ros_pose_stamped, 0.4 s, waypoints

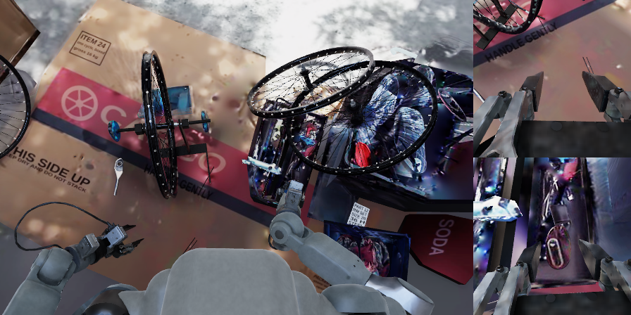R 384 -201 144, 58 -17 -79, -27 -96 1, 51. L 211 314 220, 39 -51 -77, -79 -61 0, 50. Camera 73 -6 1461, 31 0 -95, 1 -100 0
right_pose: {position: {x: 0.3841, y: -0.2014, z: 0.1442}, orientation: {x: 0.938, y: -0.128, z: 0.317, w: 0.049}}
right_gripper: {position: 0.0513}
left_pose: {position: {x: 0.2110, y: 0.3141, z: 0.2202}, orientation: {x: 0.844, y: -0.417, z: 0.304, w: 0.149}}
left_gripper: {position: 0.0499}

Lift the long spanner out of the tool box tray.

right_pose: {position: {x: 0.3966, y: -0.1771, z: 0.1975}, orientation: {x: 0.954, y: 0.041, z: 0.297, w: 0.007}}
right_gripper: {position: 0.0523}
left_pose: {position: {x: 0.2108, y: 0.3140, z: 0.2202}, orientation: {x: 0.844, y: -0.417, z: 0.304, w: 0.149}}
left_gripper: {position: 0.0503}
